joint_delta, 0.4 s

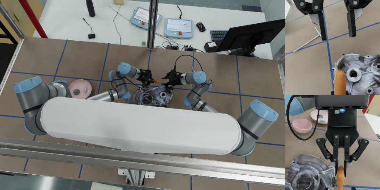R joints 47 -67 100 -32 125 -9, 503 -130 273, 20 70 -68, 97 -3 26, 40. L joints -38 -137 -78 -143 -118 21, 532 -52 210, 15 -66 -73, -94 14 -32, 18. Camera -261 -24 1645, 42 2 -91, 10 -100 2

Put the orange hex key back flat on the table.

R486529463507496491499 L510508522425512402483
